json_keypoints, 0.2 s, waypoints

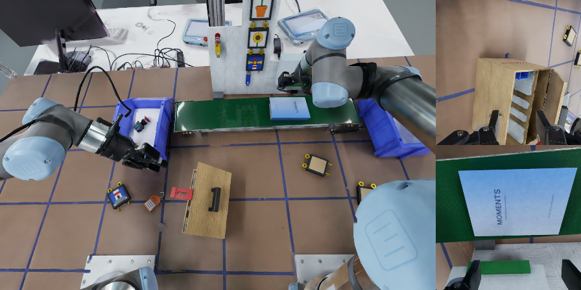R 702 -290 189, 31 -1 -95, 5 100 0, 86. L 382 185 235, -17 -66 -73, 3 -74 67, 44. Camera 183 -26 814, 41 5 -91, -1 -100 -6
{"right": {"points": [664.2, -288.0, 302.8, 698.8, -342.6, 188.7, 704.3, -236.8, 188.9]}, "left": {"points": [402.5, 264.0, 322.7, 383.0, 160.8, 256.4, 380.8, 208.4, 213.8]}}

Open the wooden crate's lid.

{"right": {"points": [664.2, -287.9, 302.8, 698.8, -342.9, 188.7, 704.2, -236.4, 188.8]}, "left": {"points": [417.6, 210.6, 336.8, 388.1, 102.2, 285.1, 393.2, 139.6, 238.4]}}
